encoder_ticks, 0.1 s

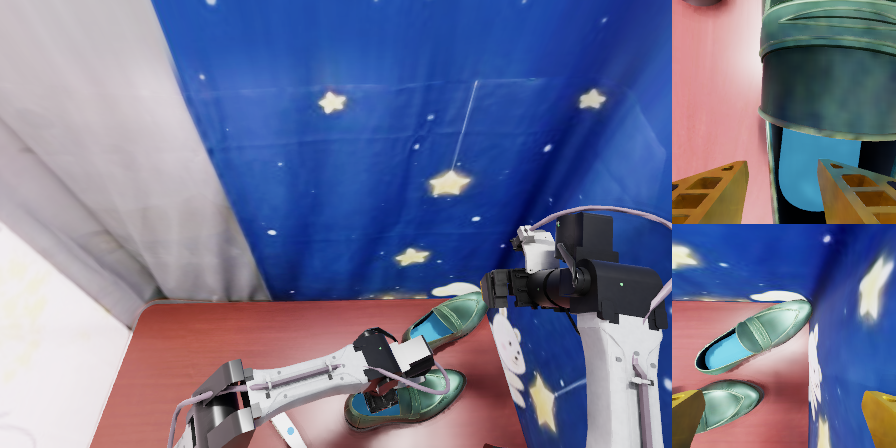R joints -12 76 99 -83 -5 -12, 275 -354 325, 49 -1 -87, 2 -100 3, 94. L joints -69 124 105 -66 -5 4, 171 -96 85, 12 -5 -99, -95 -30 -10, 41. Camera -42 -27 900, 64 1 -77, -1 -100 -3
1913,2917,3171,1099,1994,1910,94,1260,3456,3238,1302,1992,2093,41

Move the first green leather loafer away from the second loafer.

1913,2917,3171,1099,1994,1910,94,1274,3464,3214,1329,1995,2079,40
